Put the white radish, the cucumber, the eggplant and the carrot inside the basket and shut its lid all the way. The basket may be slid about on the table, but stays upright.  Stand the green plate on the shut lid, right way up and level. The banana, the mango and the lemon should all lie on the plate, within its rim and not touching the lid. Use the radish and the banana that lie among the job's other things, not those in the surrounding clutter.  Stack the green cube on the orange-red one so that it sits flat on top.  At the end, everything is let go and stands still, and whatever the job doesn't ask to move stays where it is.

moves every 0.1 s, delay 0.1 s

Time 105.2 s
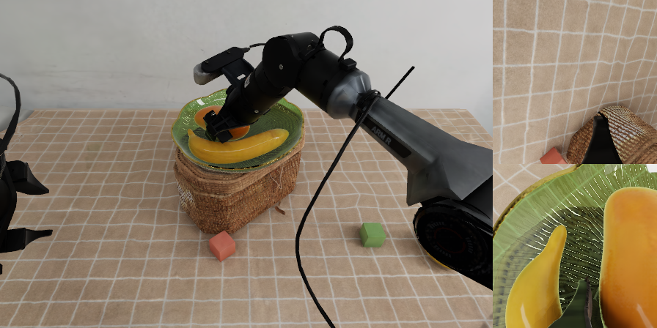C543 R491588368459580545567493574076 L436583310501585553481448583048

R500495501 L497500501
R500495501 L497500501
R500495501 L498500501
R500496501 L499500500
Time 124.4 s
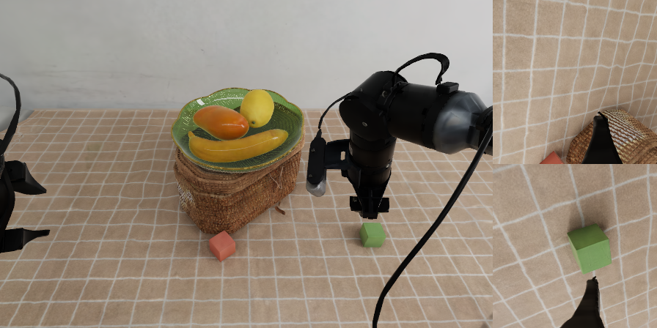C543 R556603338532592522514473595066 L436583310499585553481448583048

R510512496494494495500
R510512496494495495500
R510512496494495495500
R510512495494495494500
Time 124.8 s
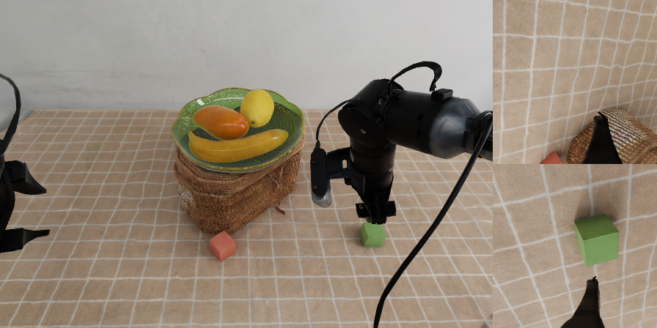C543 R557605338534592520505477597066 L436583310499585553481448583048

R509511495495496495500
R507508496496498497500
R505507496497500498500
R505506497
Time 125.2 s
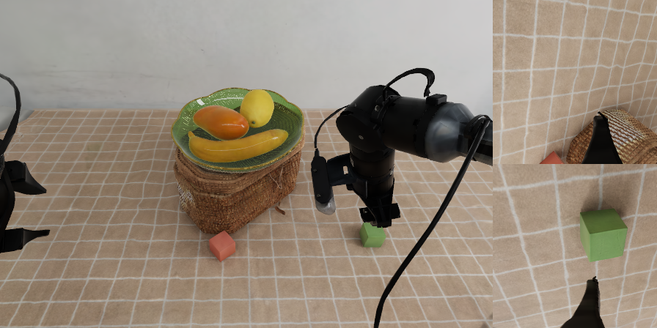C543 R559606337536591520499479598066 L436583310499585553481448583048

R505506497
R504506497
R504505497
R503503498
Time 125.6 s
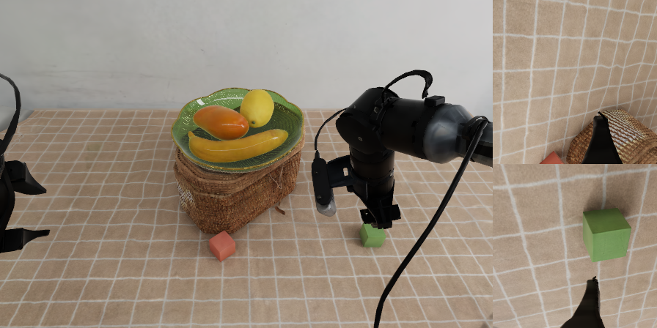C543 R559607337537591518500480598066 L436583310499585553481448583048

R502501499
hold
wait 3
R502514501497499499500
R505528503494498498500
